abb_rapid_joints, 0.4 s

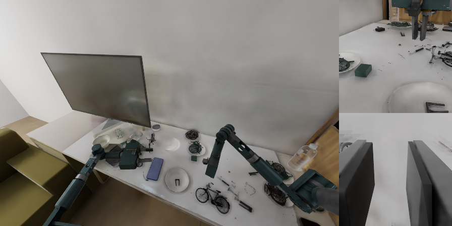R joints -56 70 53 -98 38 114 -18, 468 -235 91, -1 0 -100, 86 -51 -1, 15. L joints -104 -91 97 -80 -90 83 86, 532 115 174, 0 -100 0, -100 0 0, 63. Torso joints 84. Base. Camera 96 2 746, 84 -1 -54, -2 -100 -1
T_ROB_R: MoveAbsJ [-55.7,70.4,53.3,-98.0,37.7,113.5,-18.1], vmax, fine, tool0;
T_ROB_R: g_MoveTo 15.3;
T_ROB_L: MoveAbsJ [-104.1,-90.9,96.7,-80.3,-90.2,83.0,85.8], vmax, fine, tool0;
T_ROB_L: g_MoveTo 62.5;
Set_torso [83.8];
Set_base [0.0,0.0,0.0];

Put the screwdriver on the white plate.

T_ROB_R: MoveAbsJ [-62.8,61.6,60.4,-101.7,39.0,110.3,-11.6], vmax, fine, tool0;
T_ROB_R: g_MoveTo 40.0;
T_ROB_L: g_MoveTo 62.0;
Set_base [0.0,0.0,0.1];
